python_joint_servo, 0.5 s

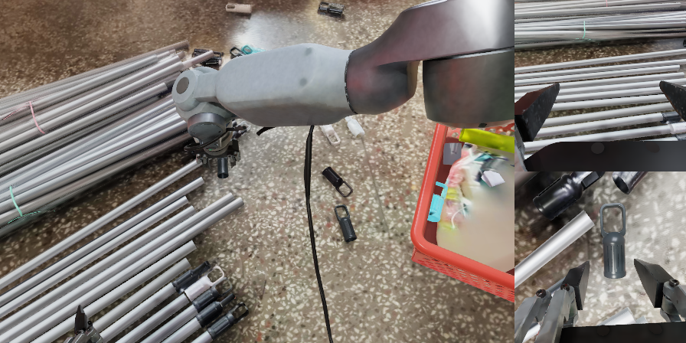R joints -14 79 -43 34 122 -19 52, 589 -179 33, 17 -11 -98, -58 -82 -1, 51. L joints 92 -70 -25 -115 -17 27 -6, 422 209 232, 81 -12 -57, -14 -99 0, 101. Camera 198 28 707, 41 -33 -85, -64 -77 0
right.servo_j([-0.240, 1.377, -0.747, 0.594, 2.134, -0.334, 0.906])
right.gripper.move(0.051)
left.servo_j([1.613, -1.222, -0.435, -2.015, -0.305, 0.469, -0.101])
left.gripper.move(0.101)

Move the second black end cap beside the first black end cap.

right.servo_j([-0.237, 1.427, -0.761, 0.479, 2.117, -0.345, 0.848])
right.gripper.move(0.000)
